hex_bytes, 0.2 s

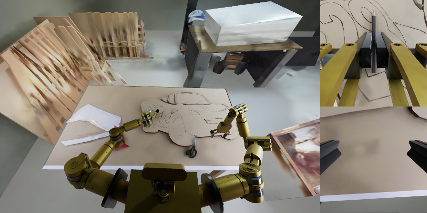R 503 1130 532, 3 100 -2, 100 -3 -5, 91. L -1 1198 831, 34 77 54, 85 0 -53, 6. Camera 1245, 0 79 62, 100 1 0

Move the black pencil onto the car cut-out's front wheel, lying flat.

80080080080080080000081A8067F0800800800F63
